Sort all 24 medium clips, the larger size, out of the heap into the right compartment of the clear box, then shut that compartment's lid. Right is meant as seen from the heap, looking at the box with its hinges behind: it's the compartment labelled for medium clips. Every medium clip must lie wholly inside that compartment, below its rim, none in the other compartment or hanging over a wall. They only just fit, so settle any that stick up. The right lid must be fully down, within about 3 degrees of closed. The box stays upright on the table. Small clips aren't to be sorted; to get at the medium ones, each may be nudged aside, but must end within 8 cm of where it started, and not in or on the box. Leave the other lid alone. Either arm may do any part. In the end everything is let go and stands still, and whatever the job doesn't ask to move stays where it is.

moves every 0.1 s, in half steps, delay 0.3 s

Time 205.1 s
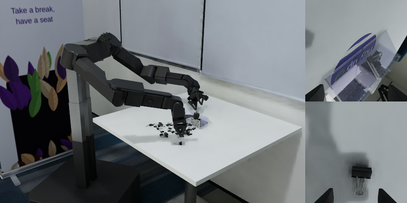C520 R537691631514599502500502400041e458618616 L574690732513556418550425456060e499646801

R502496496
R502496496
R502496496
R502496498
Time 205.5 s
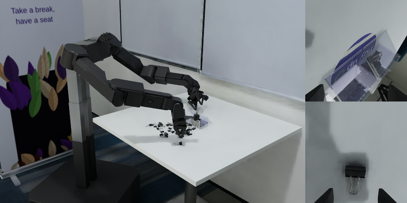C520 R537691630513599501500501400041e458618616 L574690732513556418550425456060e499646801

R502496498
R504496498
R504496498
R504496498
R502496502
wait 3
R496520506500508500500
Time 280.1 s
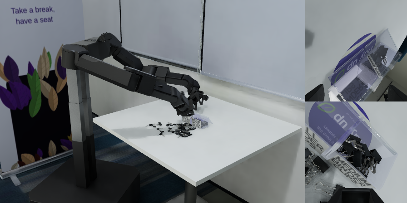C520 R559681681551568553585450482024e474605635 L574690732513556418550425456060e499646801

R522504497494498494500
R518508501494498496500
R516508501496496496500
R516508501
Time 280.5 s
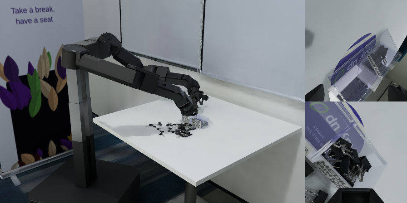C520 R563681682551567554583446488024e477605642 L574690732513556418550425456060e499646801

R514512499496498498500
R508512498
R502512496
R500510496
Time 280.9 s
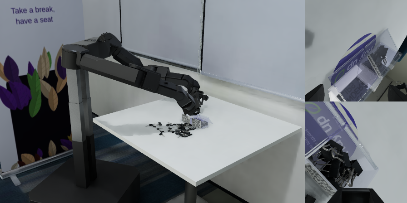C520 R566680683552566554582443491024e479605646 L574690732513556418550425456060e499646801

R498508496
R498510494
R498508496
R498508496
R500504498
hold
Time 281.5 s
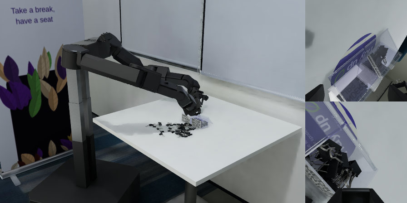C520 R567681683552566554581442492024e479605648 L574690732513556418550425456060e499646801

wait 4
R505504512504512504500
R509506520507524510500
R508506534513526511500
R510502540515526509500
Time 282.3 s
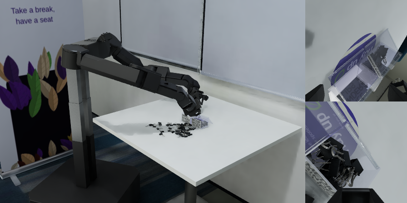C520 R567682682554568550582443489024e479606648 L574690732513556418550425456060e499646801

R512500535514526507500
R510502532514526507500
R508502536514526507500
R508502542514526507500
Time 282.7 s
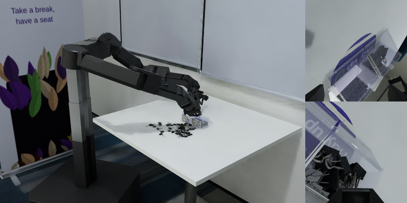C520 R570684686558569543581452468024e479610650 L574690732513556418550425456060e499646801

R502500534510512503500
R497496524506500500500
R500494506
R500494502
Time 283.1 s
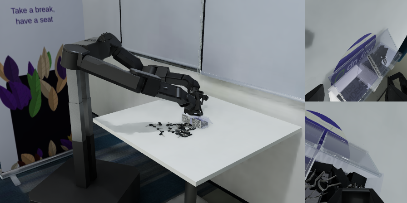C520 R571686690562569537577458452024e479613650 L574690732513556418550425456060e499646801

R500494500
R500494502
R502500502
R506508502
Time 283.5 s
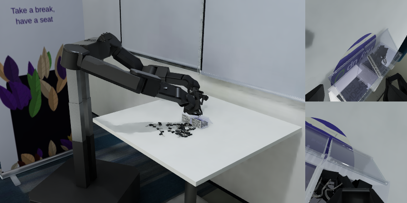C520 R571685692562569538577458451024e479613651 L574690732513556418550425456060e499646801

R508516500
R508522502
R504520504
R504518498
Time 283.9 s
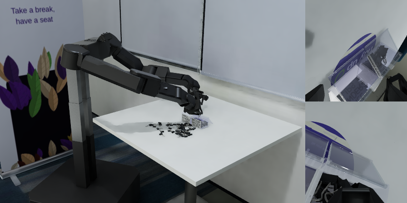C520 R572686693562567539576459450024e479614653 L574690732513556418550425456060e499646801

R504512492498502500514
R502508492498502500505
R500504496
R500504498
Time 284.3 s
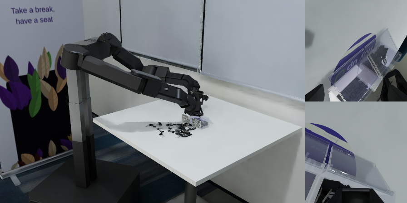C520 R573688694563567540576459450028e480615656 L574690732513556418550425456060e499646801

R498498494
R495490490
R489478489
R485470479
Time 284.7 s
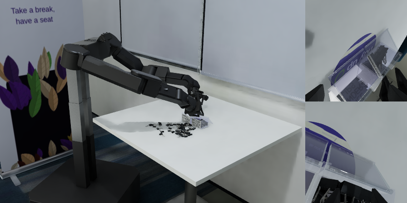C520 R573688694563567540576459450028e480616655 L574690732513556418550425456060e499646801

R470456464500504504500
R458440460500506508500
R456454466501510514500
R458478472501518520500e473496445
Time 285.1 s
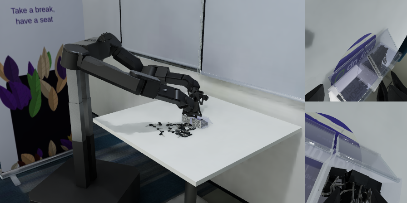C520 R569688691561570537577460450028e478615649 L574690732513556418550425456060e499646801

R461494482501520522500e478508461
R461494484503522522500
R456506468499524524500
R456506464497526522500
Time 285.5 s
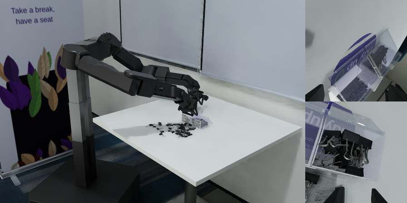C520 R561682681556578528574468441028e473611635 L574690732513556418550425456060e499646801

R460502466495526520500
R459504474497524520500
R458504472497526518500
R458506466495528518500
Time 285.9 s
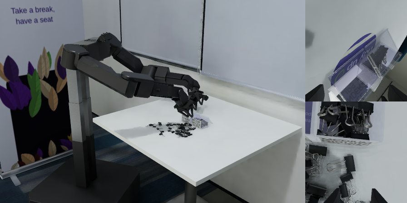C520 R553683674546588515565478427028e470612629 L574690732513556418550425456060e499646801

R456506466493528518500
R458504470493528516500
R475502487496514508500
R477504487496512508500
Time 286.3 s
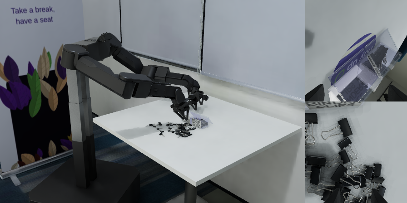C520 R544684666533594499548482414028e467612626 L574690732513556418550425456060e499646801

R473504477495518510500
R473506479494516508500
R481506485496508506500
R485512489498506504500
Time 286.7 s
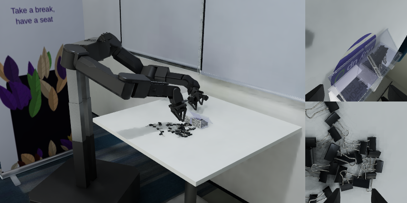C520 R540684662526596491537482409028e467612625 L574690732513556418550425456060e499646801

R487516487498508504500
R485518487496506504500
R487518487496506504500
R489516487496506504500
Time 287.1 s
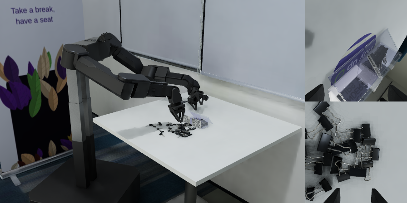C520 R538685660523596488531481407028e466612625 L574690732513556418550425456060e499646801

R491516486496506504500
R493514488498504504500
R495510490
R497506490
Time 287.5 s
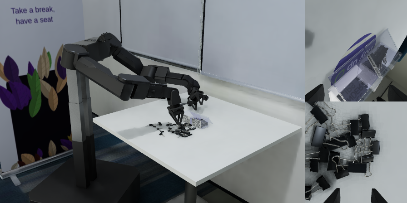C520 R536687659521597486528480406028e466613625 L574690732513556418550425456060e499646801

R498504494
R498504494
R498504492
R498504492
R498504496
R498502498
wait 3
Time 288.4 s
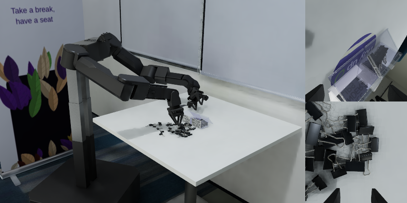C520 R536688658519597485527480406028e466614625 L574690732513556418550425456060e499646801

R510522495500500500477
R520544491500500500478
R515550489498502502491
R510542499498502500506
R508518502500500498506
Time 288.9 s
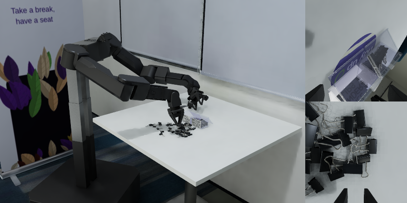C520 R537692656520597484527479406000e466615626 L574690732513556418550425456060e499646801

R504504502500500500505
R504496502
R504496504
R504496506
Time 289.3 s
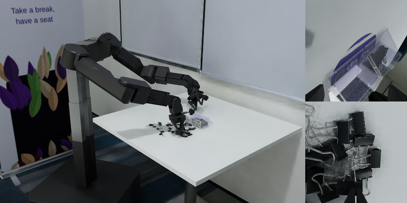C520 R538698655519597484526479406001e467619628 L574690732513556418550425456060e499646801

R504496506
R504502506
R504508504500498498505
R502512502
R498518500
R490516497
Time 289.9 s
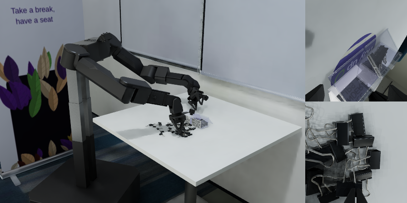C520 R538698655519597484526479406001e467619629 L574690732513556418550425456060e499646801

R484510495
R479510491
R475512489
R475514483
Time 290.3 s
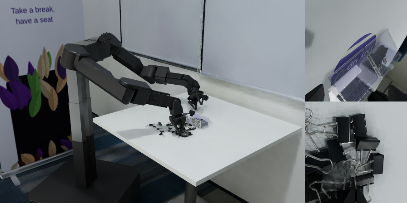C520 R538700655520597484527479406001e467620629 L574690732513556418550425456060e499646801

R477514485
R475514487
R473514487
R473514485
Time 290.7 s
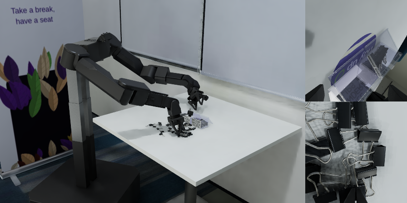C520 R536700654521597484527479406001e465620626 L574690732513556418550425456060e499646801

R473514485
R471516486
R471516488
R475516491
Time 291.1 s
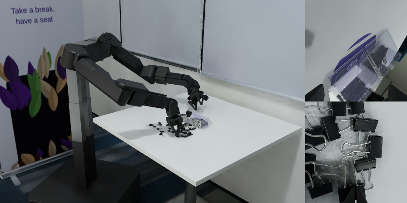C520 R534700653521597485527479406001e464620624 L574690732513556418550425456060e499646801

R480516493
R480496497
R476476501
R478450505500498502539
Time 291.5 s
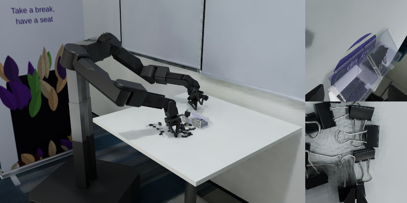C520 R532700651521596485527479406001e462620622 L574690732513556418550425456060e499646801

R482432509500498500539
R496438504500498496524
R500462502502498496505
R496488498
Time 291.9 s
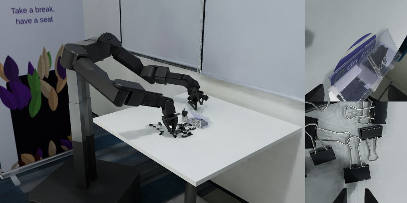C520 R527697652517597484527479406026e461619620 L574690732513556418550425456060e499646801

R496492496
R498494498
R498494498
R498494498
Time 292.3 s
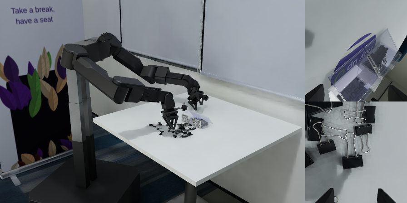C520 R527691652519597483528478406039e460615618 L574690732513556418550425456060e499646801

R498494498
R500496498
hold
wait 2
R504508498512496503500
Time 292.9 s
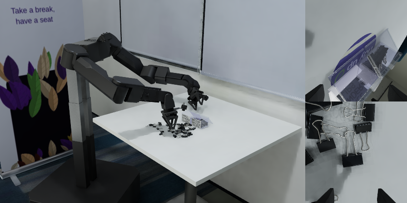C520 R527690652519597484527479406039e460615617 L574690732513556418550425456060e499646801

R508518496522492507500
R519524477522496507500
R514538471525498511500
R511542475512502507500
R509540479500506502500
R504534498
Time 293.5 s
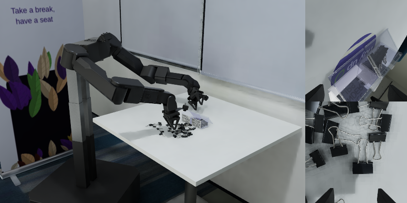C520 R529693654514599505537499407039e459616616 L574690732513556418550425456060e499646801

R502524508
R502516508
R502510504
R500508502
